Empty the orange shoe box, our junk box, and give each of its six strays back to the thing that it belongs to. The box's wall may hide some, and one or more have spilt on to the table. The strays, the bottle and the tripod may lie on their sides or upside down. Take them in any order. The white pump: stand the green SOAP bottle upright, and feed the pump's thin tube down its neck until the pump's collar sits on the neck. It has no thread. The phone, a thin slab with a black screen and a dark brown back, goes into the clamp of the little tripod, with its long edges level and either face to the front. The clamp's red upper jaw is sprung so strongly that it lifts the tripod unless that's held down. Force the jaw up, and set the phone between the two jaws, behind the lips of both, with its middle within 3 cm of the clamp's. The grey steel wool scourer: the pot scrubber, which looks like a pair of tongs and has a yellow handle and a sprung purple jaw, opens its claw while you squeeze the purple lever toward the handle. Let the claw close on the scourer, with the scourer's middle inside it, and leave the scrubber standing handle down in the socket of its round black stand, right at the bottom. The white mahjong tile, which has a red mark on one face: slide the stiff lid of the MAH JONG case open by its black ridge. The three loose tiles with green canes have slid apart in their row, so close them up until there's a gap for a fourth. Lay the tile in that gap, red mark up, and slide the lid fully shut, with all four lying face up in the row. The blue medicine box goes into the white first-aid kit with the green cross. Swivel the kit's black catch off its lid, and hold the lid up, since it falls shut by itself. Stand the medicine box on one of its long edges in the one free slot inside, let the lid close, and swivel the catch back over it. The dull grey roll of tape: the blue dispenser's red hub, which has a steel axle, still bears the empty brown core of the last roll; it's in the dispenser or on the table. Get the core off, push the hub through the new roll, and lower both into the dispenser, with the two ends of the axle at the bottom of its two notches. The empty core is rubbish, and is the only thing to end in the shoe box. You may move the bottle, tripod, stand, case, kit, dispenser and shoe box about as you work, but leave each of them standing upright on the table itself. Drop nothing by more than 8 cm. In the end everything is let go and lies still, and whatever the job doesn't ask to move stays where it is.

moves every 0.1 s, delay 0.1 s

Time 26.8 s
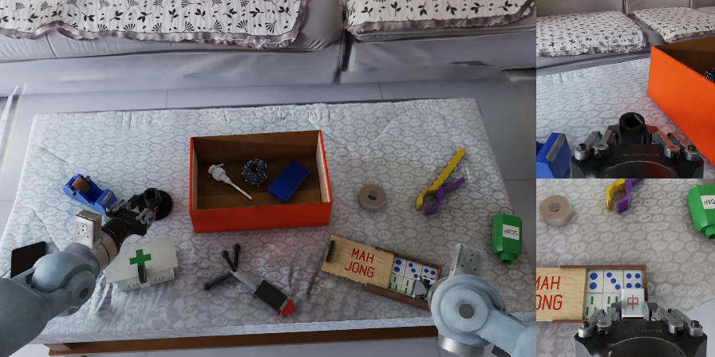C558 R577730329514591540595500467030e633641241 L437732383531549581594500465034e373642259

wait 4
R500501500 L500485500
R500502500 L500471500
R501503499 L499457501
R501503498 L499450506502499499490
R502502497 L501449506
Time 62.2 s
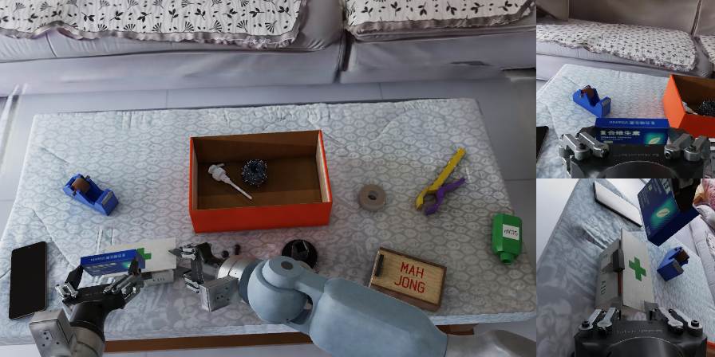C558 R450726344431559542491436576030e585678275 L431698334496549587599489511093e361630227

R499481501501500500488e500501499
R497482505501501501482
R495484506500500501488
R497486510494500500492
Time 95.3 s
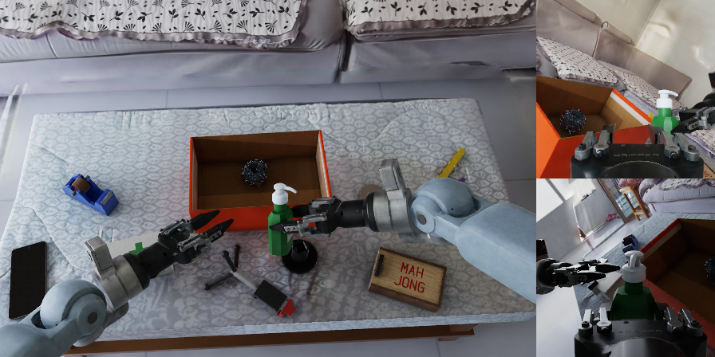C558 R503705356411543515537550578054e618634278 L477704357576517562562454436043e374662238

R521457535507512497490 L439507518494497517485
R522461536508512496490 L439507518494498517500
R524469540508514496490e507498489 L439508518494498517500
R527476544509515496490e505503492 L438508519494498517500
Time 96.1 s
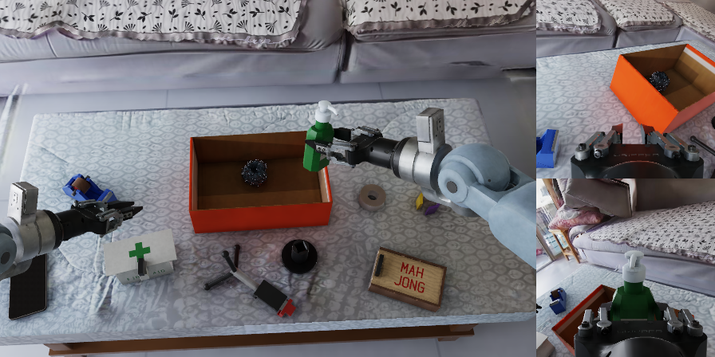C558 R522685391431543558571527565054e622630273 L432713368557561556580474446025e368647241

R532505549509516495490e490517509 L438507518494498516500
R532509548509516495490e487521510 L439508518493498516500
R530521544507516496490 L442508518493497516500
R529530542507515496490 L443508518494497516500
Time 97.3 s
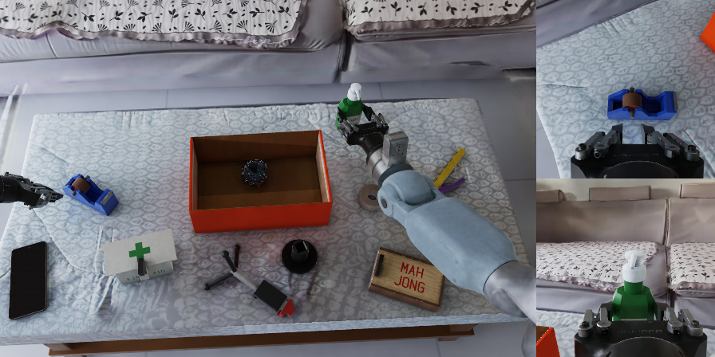C558 R546719435477526594597501523054e593658288 L390720378525586544588499453025e370635257

R509521501 L496499499
R505513500 L495499499
R504506500 L496499499
R502503500 L496499499
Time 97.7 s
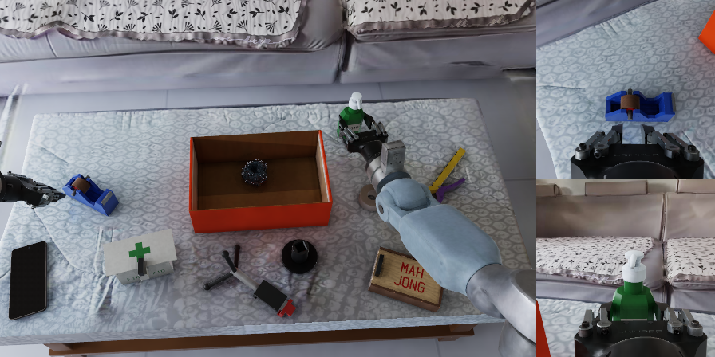C558 R548726436479526594598500522054e588661289 L391720378524586544588499452025e370632258

R502502500500500500518 L496499499e498491500
R501501499500500500518 L496499499e498491500
R502501499500501500516 L493499498
R502502499500501500505 L494499498
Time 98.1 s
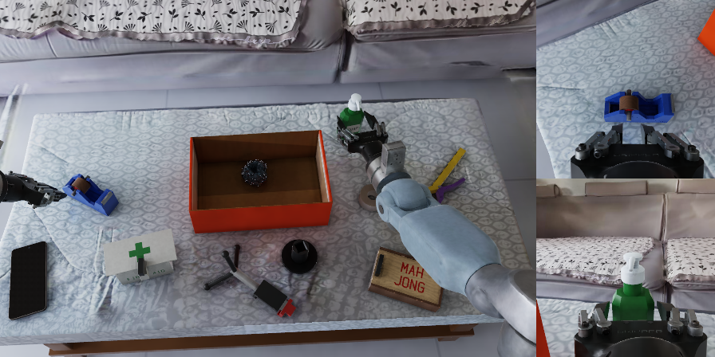C558 R548726436479526594598500522068e588661289 L392720378525586544588499452025e370631258

R502503499 L494499498
R502503499 L495499499
R502503499 L495499499
R502503499 L495499498
R502503499 L495499498
R502502500 L495499498
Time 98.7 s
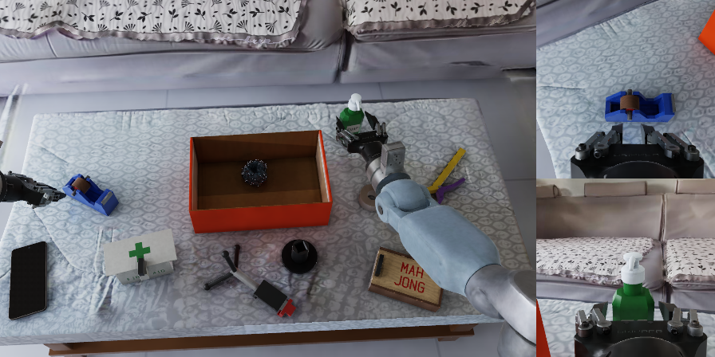C558 R548726435479526594598501522070e588661289 L391720378524586544588499452025e369631258

L495499499
L495499499
L496499499
L496500499
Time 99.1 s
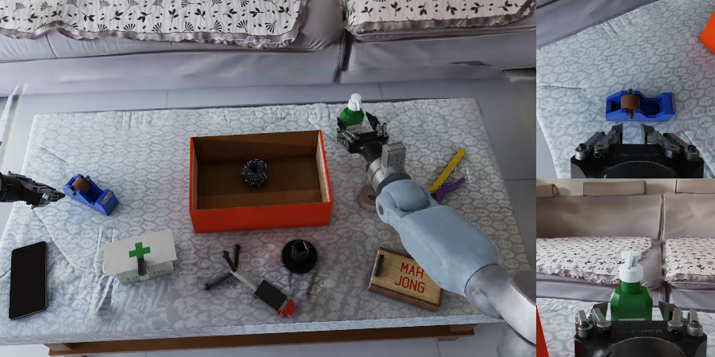C558 R549726435479526594598500521070e588661289 L391720378524586544588499452025e369631258

L496500499
L496500499
L496500499
L496500499
L497500499
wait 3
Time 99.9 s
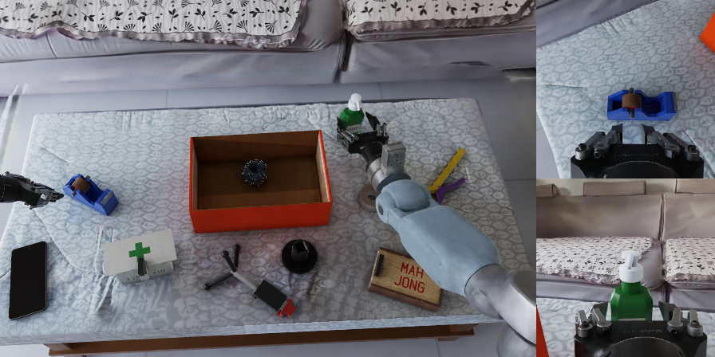C558 R549726435479526594598500521070e589661288 L390720378524586544588499453025e369631258

hold
R502497488 L502505503
R504494476 L504511505
R504494469 L509520509
R499494468 L514524511
R496496480 L512522510e511503517
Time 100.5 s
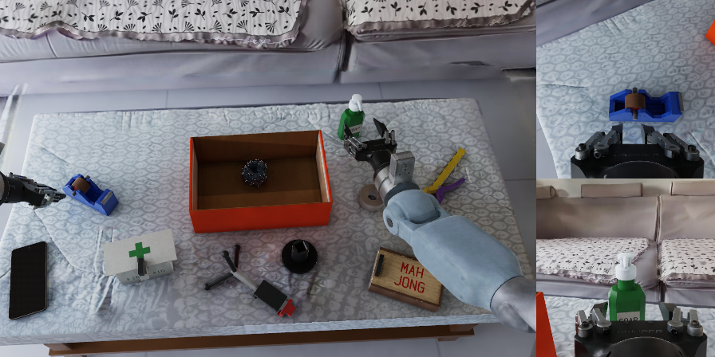C558 R552724427480526595598500520070e597660284 L390724380524586545588500453025e371632260

R496500491 L509517508e509500515
R497501497 L505510506
R500502498 L506506505
R501502499 L506503503
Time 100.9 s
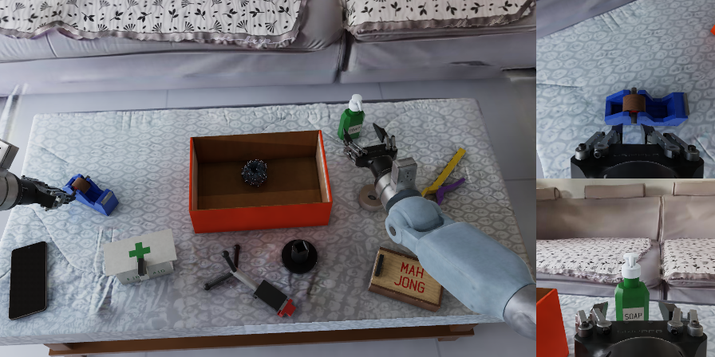C558 R551723424479526594598501521070e601659281 L392730383524587544588500453025e374633264

R501502499 L506502502
R501502499 L506501502500501499475
R501501499 L506501501500501499475
R500501498 L506501501500501500485
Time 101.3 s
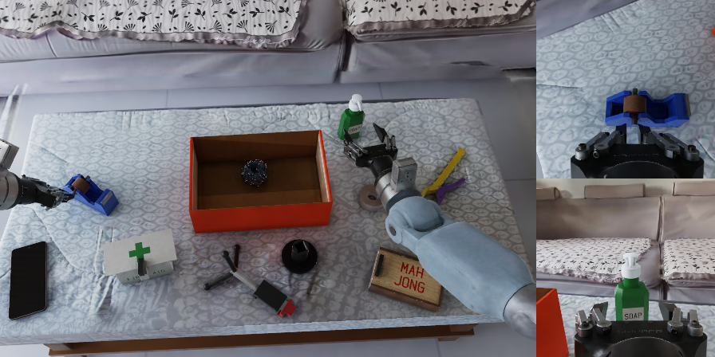C558 R551723424479526594598501521070e601659281 L392730383524586544588500453011e374633265

R500501499 L505501501500500500494
L505501501500500500494
L505501501500501499494
L505501501
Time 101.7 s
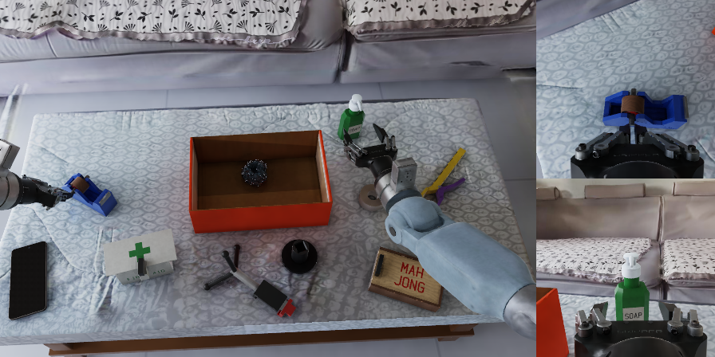C558 R551723424479526594598501521070e601659281 L392730383524586545588500453007e374633265

L504501501
L505501501
L505501501
L505501501
L504501501
L503501500
L503501500
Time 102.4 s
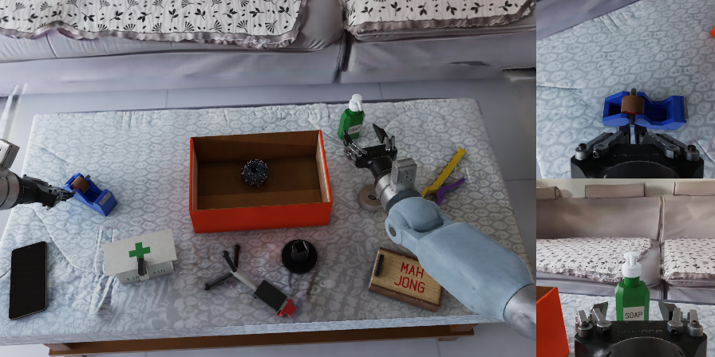C558 R551723424479526594598501521070e601659281 L393730383525586545588499453007e374634265

L503501500
L503501500
L503501500
L503501499
L502501499
L502501499
L502501499
L502501499
L502501499
L502501499
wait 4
L500500499499500500514
L500500500499500500508
L500500500500500501505
L496498502
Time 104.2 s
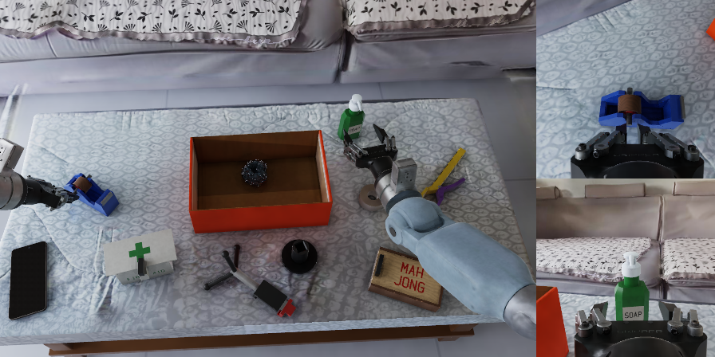C558 R551723424479526594598501521070e601659281 L395731383525587543588498452015e375634266

L495497502
L494497502
L494497503500500500500
L495497504500502500500
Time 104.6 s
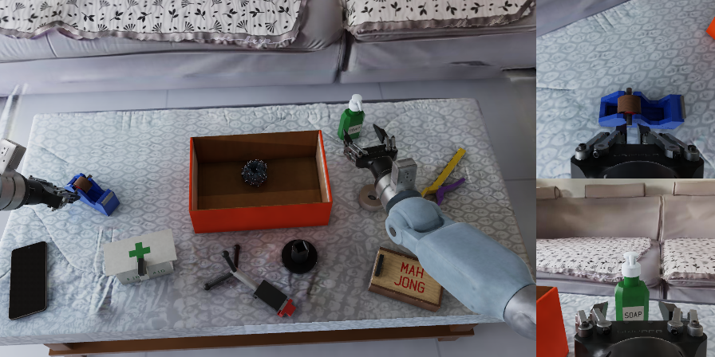C558 R551723424479526594598501521070e601659281 L395732383525587543587499452015e375634266

L495497506501503500500
L495496507502503500500
L494496505
L494496505e501491504
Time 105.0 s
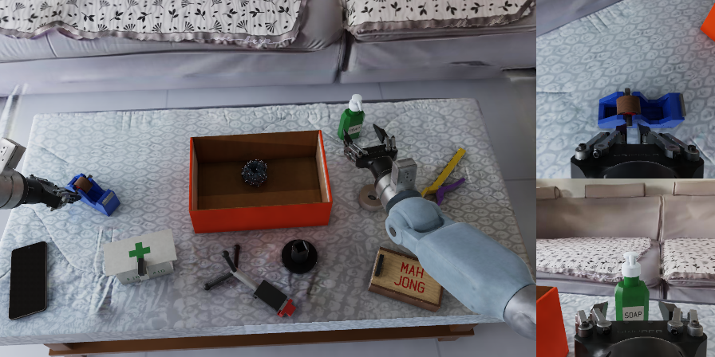C558 R551723424479526594598501521070e601659281 L395732383528586542585498447015e376634268

L494495504e501491504
L493495504
L494495504501499501485
L495495504501499501485
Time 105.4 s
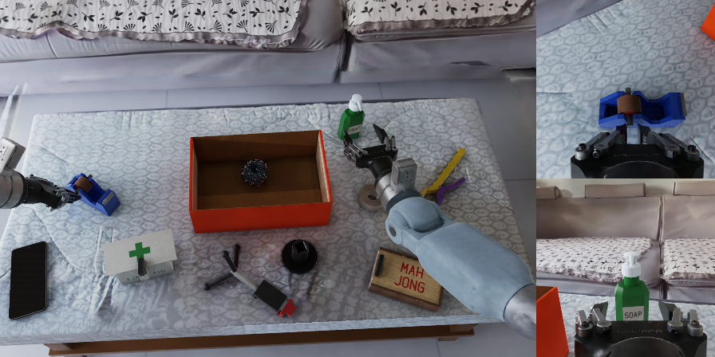C558 R551723424479526594598501521070e601659281 L395732383528586542585498447011e376632269

L495495504501499501492
L496495504501500500493
L496495504501500500494
L495495504501499500493
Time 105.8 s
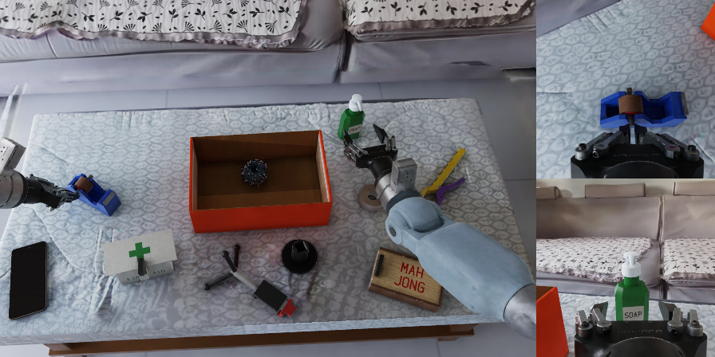C558 R551723424479526594598501521070e601659281 L395732383528587542585498447007e376632269

L495495504
L495495504
L495495504
L495495504
L495495504
L496496503
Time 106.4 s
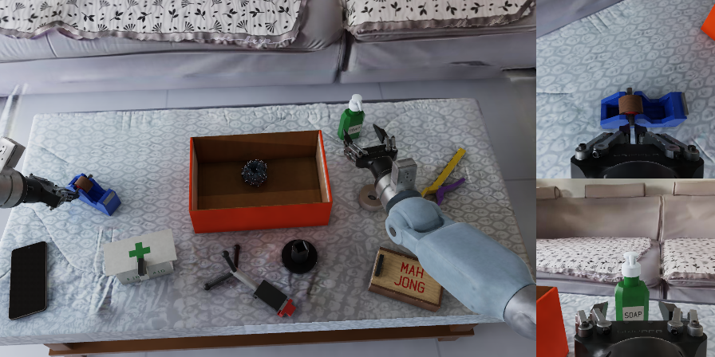C558 R551723424479526594598501521070e601659281 L395732384528586542585498447007e376632269

L497498501
L497499501
L497499501
L498499501
L498499501
L498499501
L498499500
L498499500
L498499501
L498499501
L498499500
L498499500500500501514
L498499500500500501513
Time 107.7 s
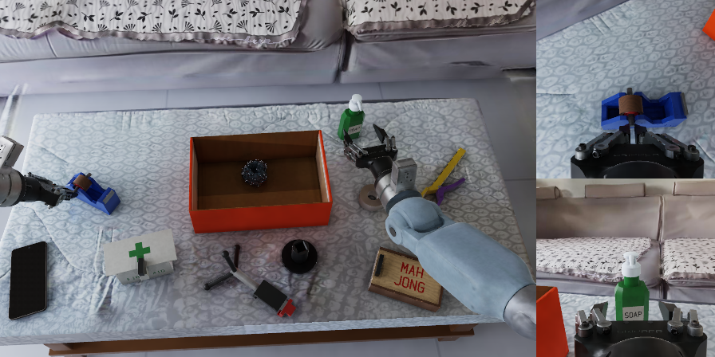C558 R551723424479526594598501521070e601659281 L394731384527586542585499447008e376632269

L498499500500500500510
hold
hold
hold
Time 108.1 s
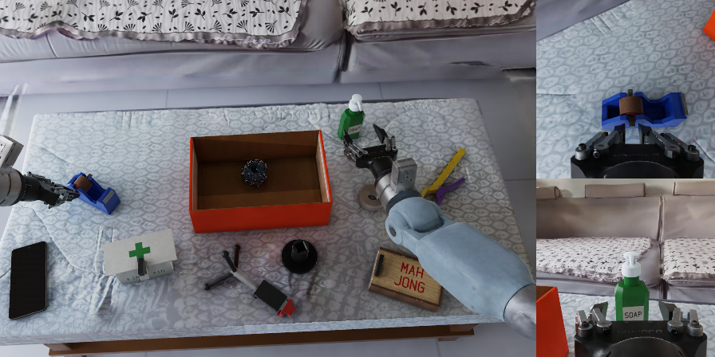C558 R551723424479526594598501521070e601659281 L394731384527586542585499447018e376632269

hold
L501500502500498500500
L503500503500496500500
L505500502500497500500
L506500500
L504500500500500500481
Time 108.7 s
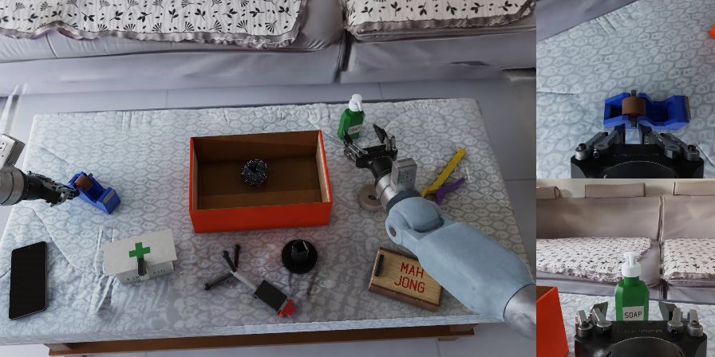C558 R551723424479526594598501521070e601659281 L394731385525586544587500451018e376632269

L503500500500500500481e500495501
L502500499500500500489e500495501
L501500499500500500494
L501500499500500500494
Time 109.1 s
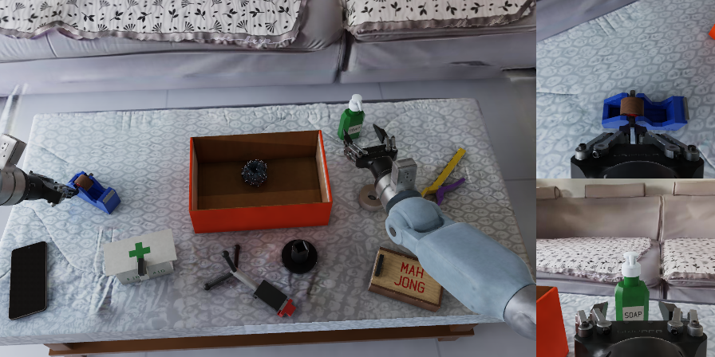C558 R551723424479526594598501521070e601659281 L395731385525586544587500451007e376631269

L501500500500500500494
L501500499
L500500499
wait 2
R496490491502497496483 L500487499
R491479482505495493483 L500473499
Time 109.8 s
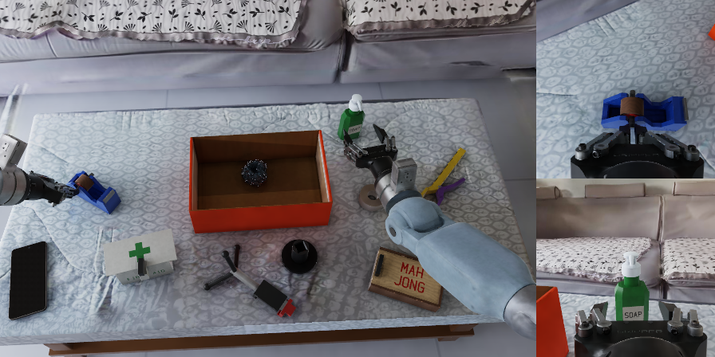C558 R551723423479526594598499522068e603658281 L395731385525587543587499451007e376630269

R483466473507492490488 L515462500505508502494
R475458467509490488500 L529460500510515504494
R474454464509489487500 L546467497513520505494
R473456463509489487500 L551474495514522506494
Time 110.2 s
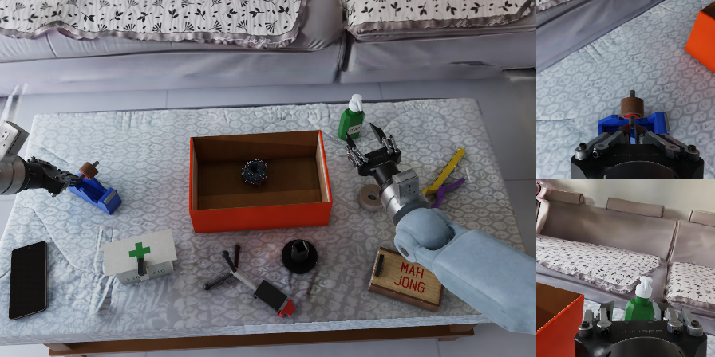C558 R547709412473519594593480531054e612651275 L403717386527584548579508440007e373625265

R473456463509489487500e523483479 L555478493512524508494
R473458463509489487500e520485478 L553477494512523508494
R473463466509490488500 L554475496513523507494
R471470468509490488500 L554477495513523507494
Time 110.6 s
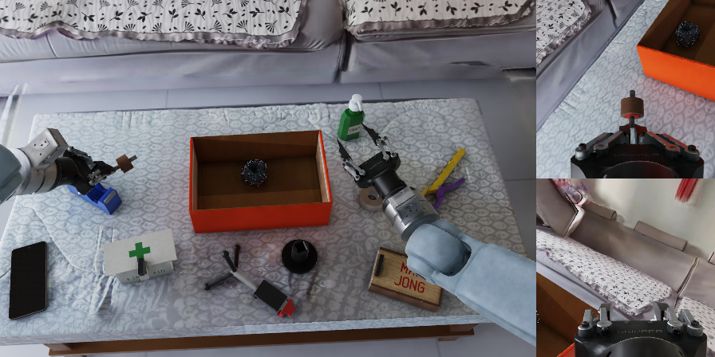C558 R539693397462513592581457539054e622644268 L424707385535578552554529421007e371622264

R466480469509490487500 L554477496513524506494
R466486470509490487500 L557477496514524504494
R463493472509490487500 L556477496514523503494
R464497474509490487500 L555478495514523502494
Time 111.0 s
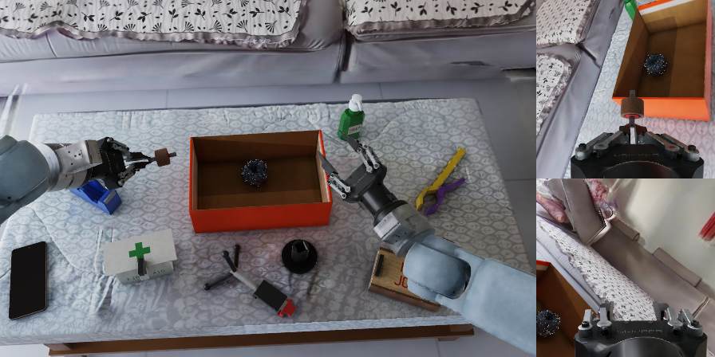C558 R526685385452508587565437542054e625640265 L445698385546571554523549416007e372620266

R462499474508490487500 L556477496515524503494e508507511
R461499474508490486500e497506501 L554478496515524504494e510508513
R460498477509490486500e496507503 L546481496512519503494
R461499479509490487500 L534486498509513503494
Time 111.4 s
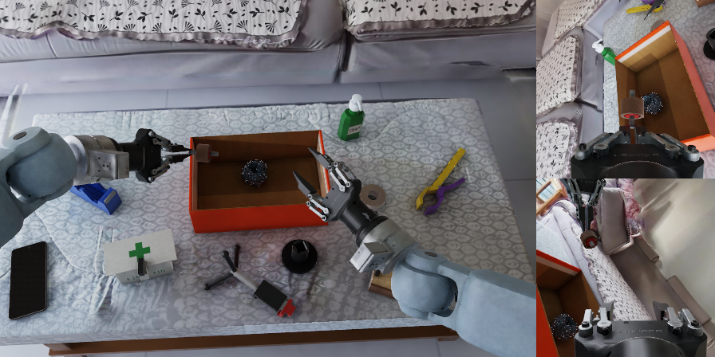C558 R512685374442508581544420540054e624640267 L466689384559563550492566425007e375621270

R460499487509490487500 L517492500505507502494
R459499495509490487500 L508497500
R459498508509490487500
R462500516509490486500
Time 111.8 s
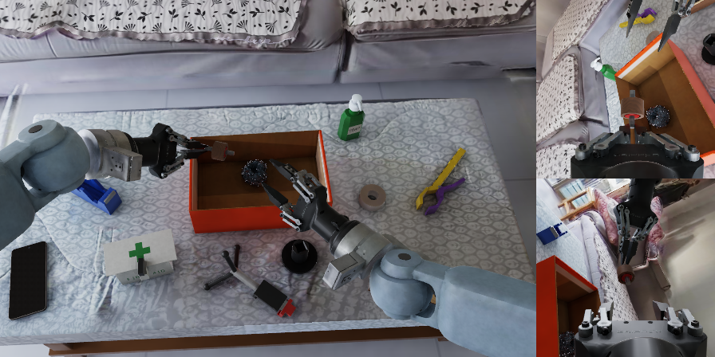C558 R496685369432510572522408533054e620641272 L472686384562562548484570431007e377620273

R471499517507493489500e482503522
R479499515506495492500e486504515
R490499509503498496500
R497499505
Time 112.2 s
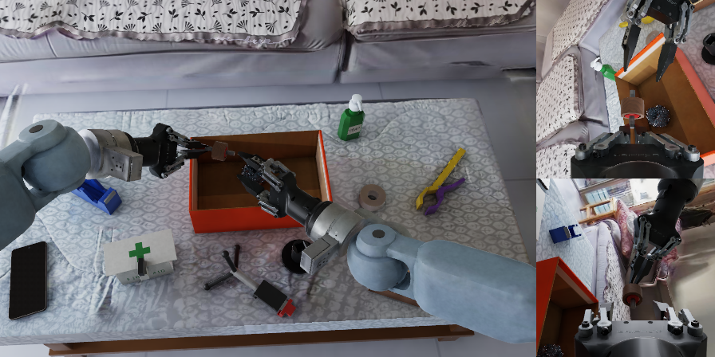C558 R485685374426513566506403525054e613642280 L472687384562562548484570431007e377620273

R500498503
R500498502
R500498502
R500498502
R500498502
R499498502
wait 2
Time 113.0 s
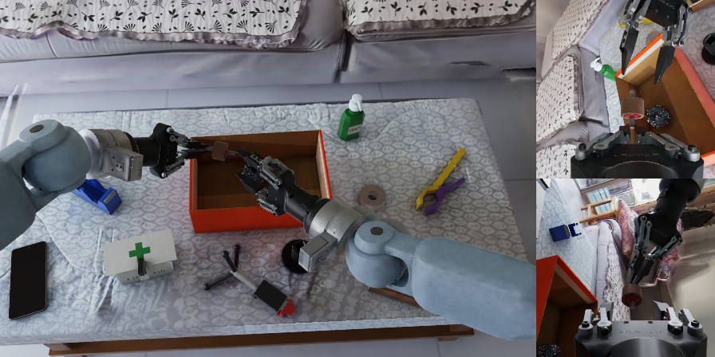C558 R484685374426513566505403525054e612642281 L472687384562562548484570431007e377620273

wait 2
R492501508
R484503515
R480503519
R482504520
R490503513
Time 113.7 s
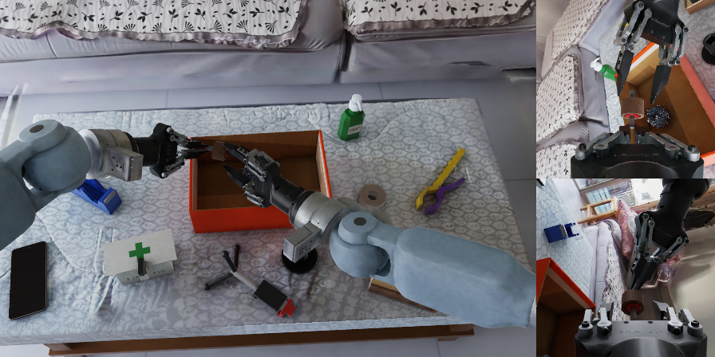C558 R478686380426513566505403525054e607644285 L472687384562562548484570431007e377620273

R498501505
R502501501500500500460
R501500500500500500460
R501500500500500500460
